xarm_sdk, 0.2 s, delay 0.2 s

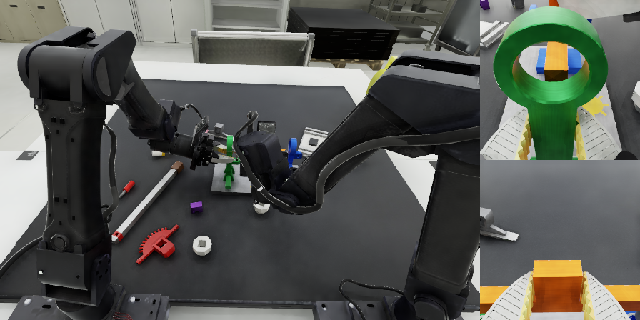R 347 -18 132, 97 -1 -26, -1 -100 1, 26. L 360 64 90, 3 -97 -26, -100 -2 -1, 22. Camera -155 38 522, 76 -1 -65, 2 -100 4
right.set_servo_cartesian([346.6, -18.2, 131.9, 178.7, -75.1, 0.8])
right.set_gripper_position(246)
left.set_servo_cartesian([360.2, 63.8, 90.1, -178.4, -74.9, -90.2])
left.set_gripper_position(211)

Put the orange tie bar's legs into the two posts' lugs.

right.set_servo_cartesian([346.6, -19.0, 126.9, 178.9, -74.8, 0.3])
right.set_gripper_position(0)
left.set_servo_cartesian([360.4, 63.8, 90.4, -178.2, -75.0, -90.3])
left.set_gripper_position(197)
